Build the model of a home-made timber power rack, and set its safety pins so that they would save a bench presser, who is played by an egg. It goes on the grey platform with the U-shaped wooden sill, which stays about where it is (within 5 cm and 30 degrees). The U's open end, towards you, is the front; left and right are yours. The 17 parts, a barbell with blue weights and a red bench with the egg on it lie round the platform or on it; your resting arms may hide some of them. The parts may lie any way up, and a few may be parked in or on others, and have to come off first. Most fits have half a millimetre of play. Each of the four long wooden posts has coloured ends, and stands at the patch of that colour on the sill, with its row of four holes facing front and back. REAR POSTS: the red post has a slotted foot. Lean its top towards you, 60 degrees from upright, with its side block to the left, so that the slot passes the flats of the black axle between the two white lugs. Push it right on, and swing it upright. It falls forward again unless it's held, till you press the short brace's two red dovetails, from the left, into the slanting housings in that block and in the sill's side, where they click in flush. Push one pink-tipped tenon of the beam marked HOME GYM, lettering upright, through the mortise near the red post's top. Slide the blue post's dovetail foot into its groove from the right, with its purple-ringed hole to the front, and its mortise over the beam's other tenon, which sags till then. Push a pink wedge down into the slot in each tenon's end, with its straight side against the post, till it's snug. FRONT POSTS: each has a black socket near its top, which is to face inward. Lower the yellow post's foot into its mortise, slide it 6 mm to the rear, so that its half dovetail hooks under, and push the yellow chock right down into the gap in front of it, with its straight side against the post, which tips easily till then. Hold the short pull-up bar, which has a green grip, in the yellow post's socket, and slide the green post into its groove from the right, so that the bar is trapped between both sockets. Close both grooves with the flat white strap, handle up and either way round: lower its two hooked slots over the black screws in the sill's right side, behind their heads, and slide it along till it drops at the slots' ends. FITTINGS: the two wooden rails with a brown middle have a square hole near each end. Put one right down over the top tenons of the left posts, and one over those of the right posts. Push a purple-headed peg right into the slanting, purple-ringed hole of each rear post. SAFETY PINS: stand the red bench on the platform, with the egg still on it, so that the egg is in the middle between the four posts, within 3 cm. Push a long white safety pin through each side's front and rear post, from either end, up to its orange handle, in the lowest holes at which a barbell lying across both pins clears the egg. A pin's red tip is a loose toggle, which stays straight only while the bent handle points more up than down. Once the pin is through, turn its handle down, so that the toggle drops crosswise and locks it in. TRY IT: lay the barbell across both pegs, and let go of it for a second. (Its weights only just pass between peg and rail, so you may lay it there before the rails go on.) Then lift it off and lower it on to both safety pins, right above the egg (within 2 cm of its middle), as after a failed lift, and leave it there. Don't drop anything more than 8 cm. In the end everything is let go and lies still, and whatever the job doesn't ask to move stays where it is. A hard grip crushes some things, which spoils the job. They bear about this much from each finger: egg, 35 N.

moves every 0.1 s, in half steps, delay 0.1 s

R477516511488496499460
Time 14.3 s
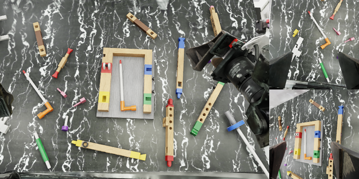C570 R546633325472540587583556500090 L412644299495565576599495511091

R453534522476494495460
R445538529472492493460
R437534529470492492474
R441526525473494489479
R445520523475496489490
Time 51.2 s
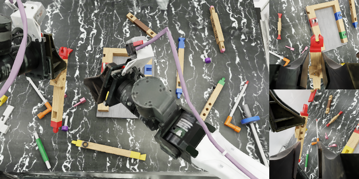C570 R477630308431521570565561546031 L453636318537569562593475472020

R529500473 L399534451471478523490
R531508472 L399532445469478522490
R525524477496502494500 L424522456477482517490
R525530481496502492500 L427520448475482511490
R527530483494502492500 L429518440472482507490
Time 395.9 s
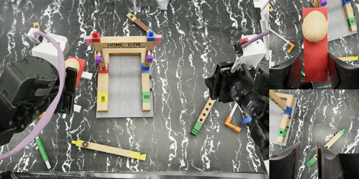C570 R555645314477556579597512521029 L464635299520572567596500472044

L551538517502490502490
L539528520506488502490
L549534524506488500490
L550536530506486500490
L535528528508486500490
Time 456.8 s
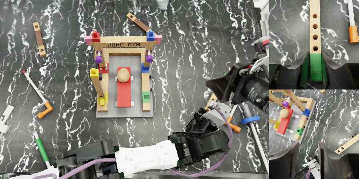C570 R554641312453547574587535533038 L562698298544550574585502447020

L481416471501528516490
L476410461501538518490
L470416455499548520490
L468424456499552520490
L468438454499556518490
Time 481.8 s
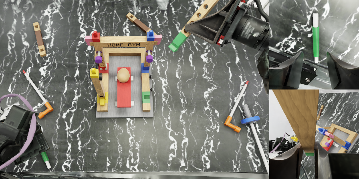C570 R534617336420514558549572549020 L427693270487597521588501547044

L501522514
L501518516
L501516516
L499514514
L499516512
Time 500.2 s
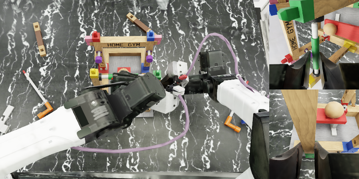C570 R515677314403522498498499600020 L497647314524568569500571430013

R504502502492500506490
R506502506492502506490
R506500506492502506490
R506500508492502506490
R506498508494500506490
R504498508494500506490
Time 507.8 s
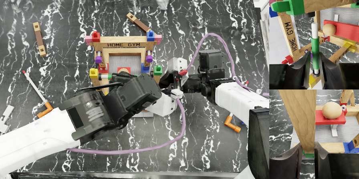C570 R514677315402518499500506600020 L497647314527569568496571430013

R478500493508496500490
R478500493508494500490
R478500493508494500490
R478500493508494500490
R478500493508494500490
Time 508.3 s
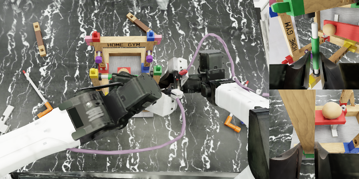C570 R514677315402517499500507600020 L497647314527569568496571430013

R478500493508494500490
R480500493508496500490
R482500493508496500490
R482500493508496500490
R482500493508496498490
R482500493508494498490
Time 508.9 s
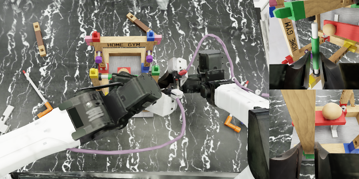C570 R514677315401517499500506600020 L497647314527569568496571430013

R484500493508494498490
R484500493508496498490
R484500493508496498490
R484500495506496498490
R484500495506496498490
R484500495506496498490
R484500495506496498490
R486500495506496498490
R486500495506496498490
R486500495506496498490
R486500495506496498490
R486502495506496498490
R486502495506496498490
R486500495506496498490
R486500495506496498490
R486500495506496498490
R492498492504492504490
R495496490504488508490
R494496492504494508490
R494498492502502508490
R498500494501502510490
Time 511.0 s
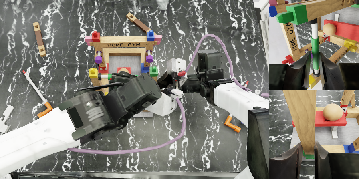C570 R513677315401517499499504600020 L496646314526568568497571430013

R500502496501500510490
R494502492500494504490
R490500491502488498490
R489500489502492498490
R489500487500494498490
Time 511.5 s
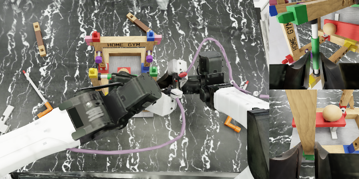C570 R513677315401516499499504600020 L496647314526569568496571430013

R495498490500496504490 L504500500
R500496492499494510490 L504500500
R496496492500492508490 L504500500
R492496492500490506490 L504500500
R492498492500492506490 L504498500
R490498491500496504490
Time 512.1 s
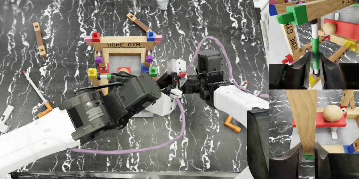C570 R513677315401516499499504600020 L496647314526569568496571430013

R490498491500496504490
R492500490500496504490
R492500490500496504490
R492500490500494504490
R492500490500494504490
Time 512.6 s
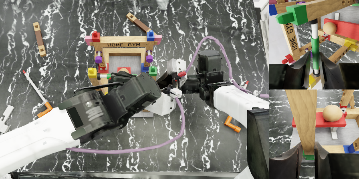C570 R513677315401516499500504600020 L496647314526569568496571430013

R492500490500494504490
R492498490500494504490
R492498490500494504490
R492498490500494504490
R492500490500494504490
R492500490500494504490
R492500490500494504490
R492500490500494504490
R492498492502490504490
R494496492502486504490
R494498492500496504490
R492498494500504504490
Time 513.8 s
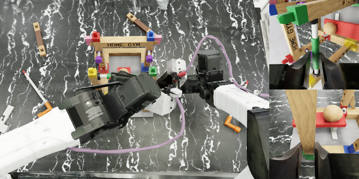C570 R513677315401516497498504600020 L496646314526569568497571430013

R496500494500506508490
R500502496501502510490
R492502494500494500490
R486502491500488492490
R486500491500492492490
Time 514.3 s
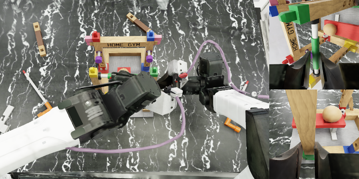C570 R512677315401514499500503600020 L497646314527568568497571430013

R485500489500498492490
R492498490500498502490
R498498492498496508490
R500498494499494512490
R496496494500490508490
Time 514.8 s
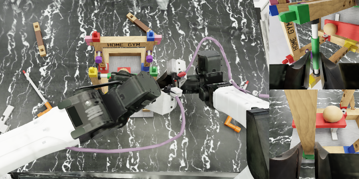C570 R512677315401515499500504600020 L496646314527568568497571430013

R492496494502488504490
R490498493500492502490
R488500491500498502490
R490500493 L498504498
R490500493
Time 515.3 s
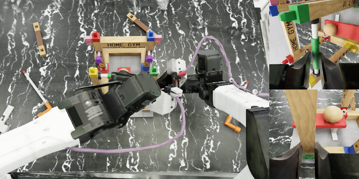C570 R512677315401514498499504600020 L497646314527568568497571430013

R490500493
R492500492
R492500492
R492500492
R492500492
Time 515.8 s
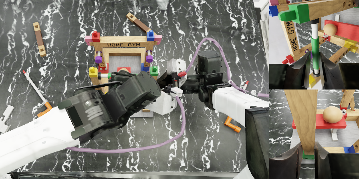C570 R512677315401514499499504600020 L497646314527568568497571430013

R492500492
R492500492
R492500492
R492500492
R492500492
R492500492
R492500492
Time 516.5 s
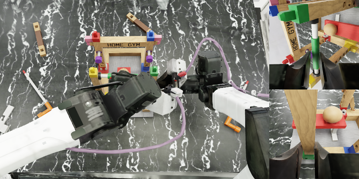C570 R512677315401514499499504600020 L497646314527568568497571430013

R490502495
R490502493
R492500494
R492502494
R492502492
R492502492
R492502492
R492502494
R492502494
R492502492
R492500492
R492502492
R492502494
R492502492
R492498492502490500490
R492496490504484502490
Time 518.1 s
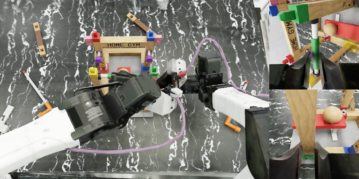C570 R512677315401514498499504600020 L496646314527568568497571430013

R492498492502496500490
R492500492500510502490
R498502494500510508490
R504502498501506510490
R498502498496496498490
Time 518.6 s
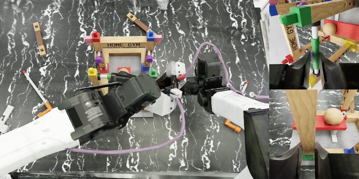C570 R511677314401512500500501600020 L496646314527568568497571430013

R490500497497486488490
R490500495497492488490
R492500490497500488490
R502500494500502500490
R508498496500500508490
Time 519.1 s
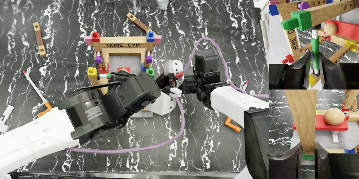C570 R510677314401516497498503600020 L496646314526568568497571430013

R512498497499496514490
R506496498501492510490
R502496498500488506490
R500498498500494502490
R498500496498500500490
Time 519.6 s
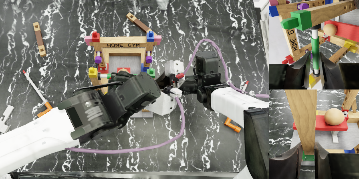C570 R511677314401514496496503600020 L496646314527568568497571430013

hold
hold
hold
hold
hold
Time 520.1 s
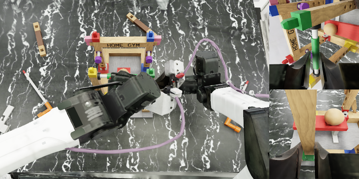C570 R510677314401514497497503600020 L496646314527568568497571430013

hold
hold
hold
hold
hold
hold
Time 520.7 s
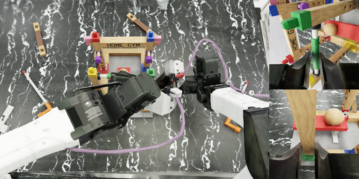C570 R510677314401513497497503600020 L496646314527568568497571430013

hold
hold
R500500498500500500528 L500500500500500500528
R500500500500500500528 L500498500500500500528
R502502502502500500523 L500498500500500500525
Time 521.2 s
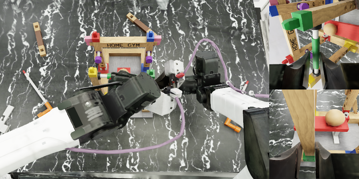C570 R508674311401510491491505599046 L497646314527568568497571430039

R517514521504510494500 L498498504
R521522529506514492500 L496500504
R521522529506514492500 L496500504
R536520530506516492500 L494494494
R546518532506516492500 L491486484
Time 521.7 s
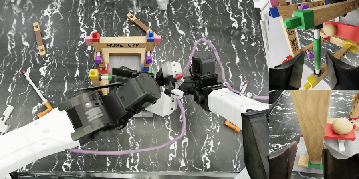C570 R509674311401510491492505600047 L497646314527568568497571430040

R554516529504514492500 L489478475
R551508525506510494500 L484470467
R547502522506506494500 L478460463
R549506514504506492500 L472452461
R549502510495514484500 L448450457496490492500
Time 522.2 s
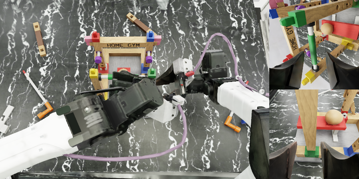C570 R516672314401510495496502600047 L497643309528570566493570429040

R548500506485520477500 L427456450487486489500
R538504504483520475500 L428470458485486489500
R541496510484524471500 L420496460477486487500
R545496514482530467500 L414526464469484488500
R547502518480532467500 L416548468468484492500
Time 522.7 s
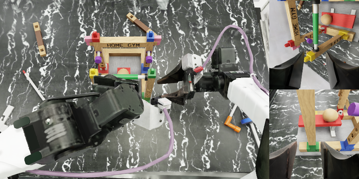C570 R521666314401517503504509600047 L485636302532571562504565424040

R551502517478536467500 L410558471464482492500
R553506515476538467500 L414560468463484490500
R553510515474538469500 L418562468463484488500
R555510513474540469500 L418564466463482490500
R555510513475542471500 L422564466463482488500
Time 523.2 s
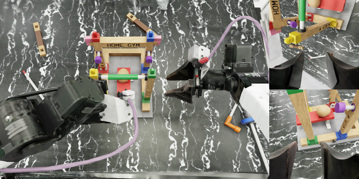C570 R526661315405526514519515597047 L471642299531579554516551416040

R555508513477542473500 L422566466463482490500
R557506513477544475500 L416570466464480492500
R557508511477546477500 L418568466466478494500
R557508511477546477500 L418568466466478496500
R559508509477548479500 L416568466466476498500
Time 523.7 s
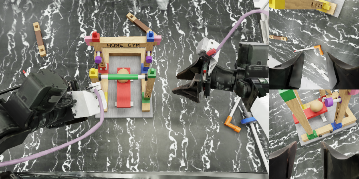C570 R532655314410534528537522590047 L455651296529585545530536412040

R561506511477550481500 L414568466464476500500
R559508511479550483500 L420564468466478502500
R561506511479552483500 L420560468466476504500
R563506509479554485500 L418558468466476506500
R561508513481550487500 L428552468470480506500
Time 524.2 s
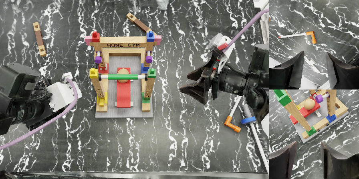C570 R538648313420540544556527578047 L437660295519591536550523416040

R563504511481552489500 L424552468468480510500
R565504511482556491500 L422552466464478510500
R559508511484550491500 L434548469466482510500
R563502509486554493500 L428548468464478510500
R565500509484558495500 L426546464462478510500
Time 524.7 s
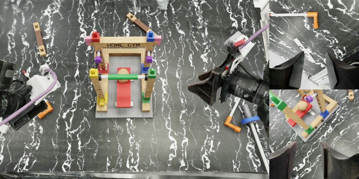C570 R542643311428541556569532565047 L425664295510595528561516423040

R561508511486552493500 L438540463466482508500
R565502511486554495500 L430540462464478510500
R567500509488558499500 L428538462462478510500
R563506513488552497500 L438532465466482510500
R553512515492542494500 L428532462464478510500
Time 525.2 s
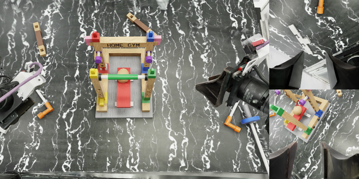C570 R548637308441541570581537546047 L410671292502599511574506433040

R545522522492530492500 L428526462464480510500
R541530524492524490500 L440518465470484508500
R539530524492522490500 L434524463466480508500
R539528524493520488500 L432528461464480508500
R535526522494518490500 L442524463468482506500
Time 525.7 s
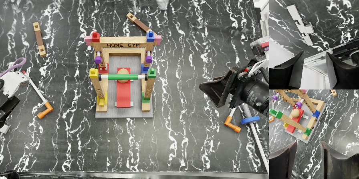C570 R550638309446543572583538540047 L398676290498600497583500444040

R529520519495514490500 L436534457466480504500
R521512511500510492500 L442536455468482504500
R512502507502506494500 L444536457468482502500
R506498504 L454540458472486501500
R502494502 L468538466478490501500
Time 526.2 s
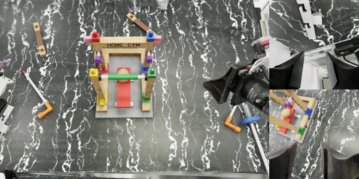C570 R553641311452547574587537533047 L388683285498598481590493456040

R498494502 L478534469484494501500
R498494502 L486534467484496499500
R498492500 L490534462484496499500
R498494500 L496532460484498497500
R498494500 L498528460484498497500
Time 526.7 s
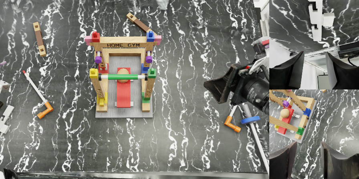C570 R554641311452547574587536533047 L384687284498598479591494459040

R498494500 L498526462484498497500
R498494500 L498526460482498497500
R498494500 L500524460482498497500
R498494500 L502520460484498495500
R498496500 L506514462484498495500
